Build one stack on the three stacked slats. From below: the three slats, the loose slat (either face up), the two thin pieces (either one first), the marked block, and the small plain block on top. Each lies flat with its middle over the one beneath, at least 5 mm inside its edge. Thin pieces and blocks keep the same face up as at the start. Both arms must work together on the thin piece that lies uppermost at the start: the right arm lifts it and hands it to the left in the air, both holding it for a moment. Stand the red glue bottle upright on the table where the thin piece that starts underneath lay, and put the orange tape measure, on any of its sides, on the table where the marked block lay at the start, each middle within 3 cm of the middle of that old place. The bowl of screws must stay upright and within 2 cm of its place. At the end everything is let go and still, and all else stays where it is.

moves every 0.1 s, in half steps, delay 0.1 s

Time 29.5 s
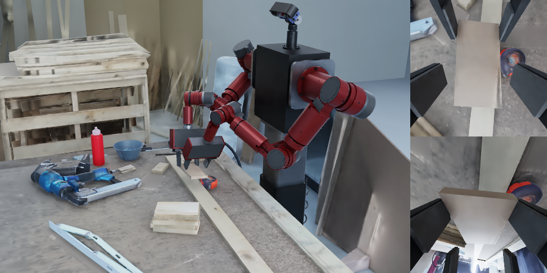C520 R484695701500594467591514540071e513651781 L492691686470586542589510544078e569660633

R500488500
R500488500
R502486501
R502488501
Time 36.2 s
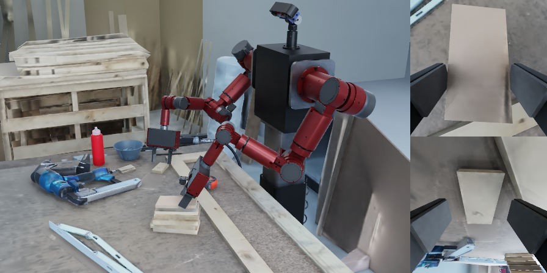C520 R450716751491596472595500469065e509664809 L483697619450586502502499600071e578666620

R502522501500500500494 L503514499
R502516501 L500508500
R502512501 L500506500
R502512501 L500504500
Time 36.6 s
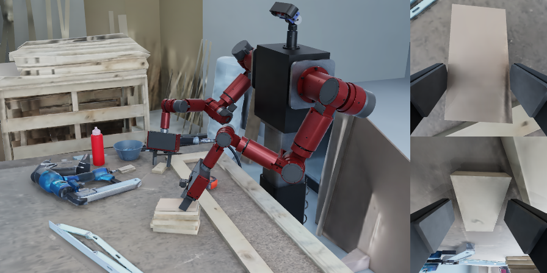C520 R450719751491596472595500469060e510665809 L483699619450586502502499600071e579666620

R500508500500500500494 L500502500500502500514
R500504500500500500494 L500502500500502500507
R500502500500500500488
R502500501500500500488
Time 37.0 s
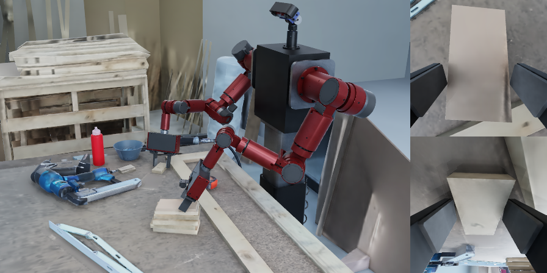C520 R450720751491596472595500468049e510665810 L483699619450586502503499600078e579667620

R502500501500500500488
R500500500500500500488
R500500500500500500488
R500500500500500500494
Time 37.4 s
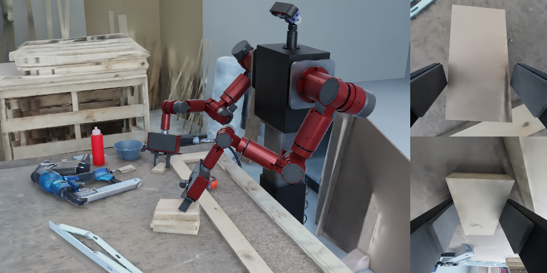C520 R450720751491596472595500469047e510665810 L483699619450586502503499600078e579667620

R500500500500500500494
R500488500500500500494 L500488500
R500476500500500500504 L500476500
R498472499 L498470499
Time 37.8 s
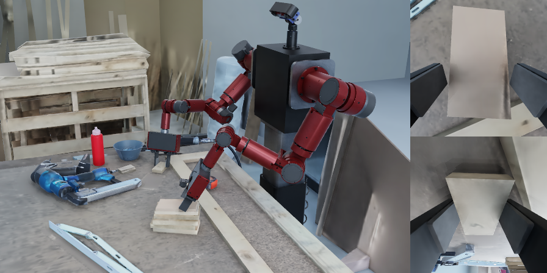C520 R451718751491596473595500469047e510665810 L483697618450587502503499600078e578666620

R498472499 L497470501
R498472499 L497472501
R498472499 L497472501
R498484499 L497482501
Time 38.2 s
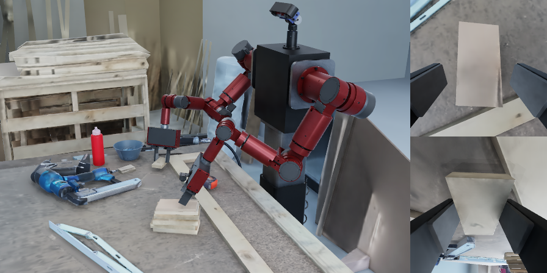C520 R451712751491596473595500469047e509664809 L483691618450587502503499600078e576664620

R498496499 L498494499
hold
hold
L498500512500504500500e499500502
L494500540498520499500e493496506
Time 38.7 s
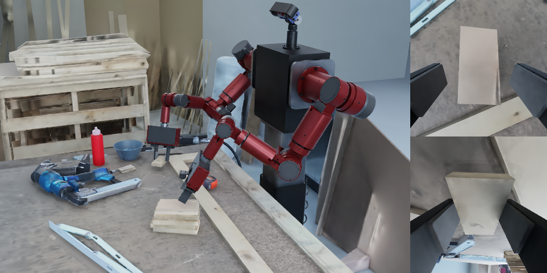C520 R450712751491596472595500469047e508663809 L483690619450586503504499600078e575663620

L491500576496538499500e485490512
L490498607495552496500e477482517
L493496628493566495500e469476520
L500492639492574499500e468474524
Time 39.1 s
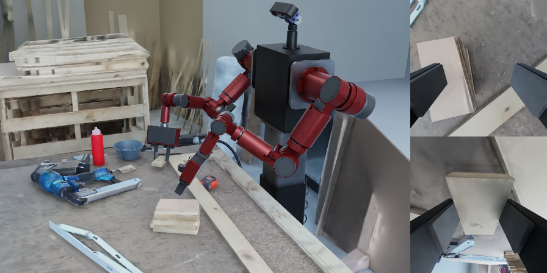C520 R450712751491596472595500469047e508663809 L482691641457588518543503590078e571660623

L511490643493576502500e469472525
L521488638493576502500e469470525
L529488624493572502500e469470525
L531490607495564502500e474472524
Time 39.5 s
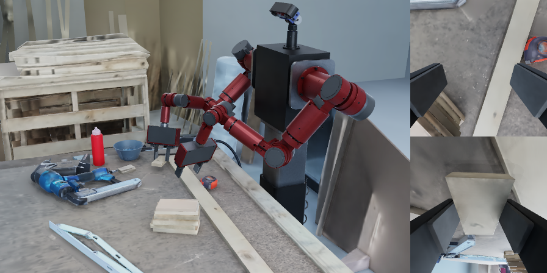C520 R450712751491596472595500469047e508663809 L486689671472589535586507551078e565654628

L527490587496554505500e480476520
L524492562497540503500e486482516
L515496535497522501500e490488509
L504496512499508502500e497496503
